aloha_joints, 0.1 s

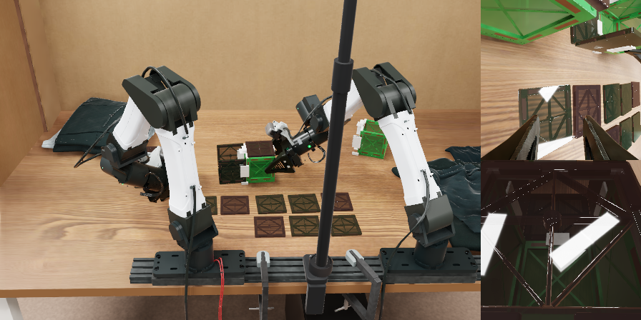R joints 26 132 82 -10 -52 -53, 387 80 42, -5 84 -54, 100 7 1, 78. L joints 43 97 41 -42 54 35, 248 299 62, 49 -65 -58, -1 -67 74, 33. Camera -862 171 862, 84 -1 -54, -1 -100 0
[0.749, 1.697, 0.718, -0.740, 0.934, 0.611, 0.36, 0.462, 2.297, 1.439, -0.177, -0.905, -0.933, 0.85]

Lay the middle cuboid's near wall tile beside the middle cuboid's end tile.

[0.637, 1.527, 0.671, -0.632, 0.859, 0.135, 0.38, 0.462, 2.297, 1.439, -0.177, -0.905, -0.933, 0.74]
